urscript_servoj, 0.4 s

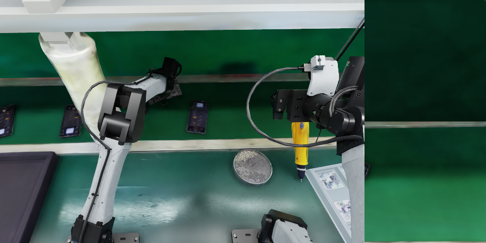R joints -18 51 64 -49 -15 -10, 271 -273 305, 83 1 -56, 0 -100 -1, 98. L joints -19 146 119 -31 -19 -35, 591 83 14, 57 14 -81, 34 -94 8, 98. Camera -84 13 677, 62 -2 -79, -3 -100 0
servoj([-0.3206, 0.8862, 1.1161, -0.8507, -0.2676, -0.1825]) # right
rq_move(0) # right
servoj([-0.3318, 2.5452, 2.0692, -0.5392, -0.3244, -0.6165]) # left
rq_move(2) # left

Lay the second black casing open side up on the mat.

servoj([-0.3313, 2.5072, 2.1634, -0.6712, -0.3242, -0.6160]) # left
rq_move(1) # left
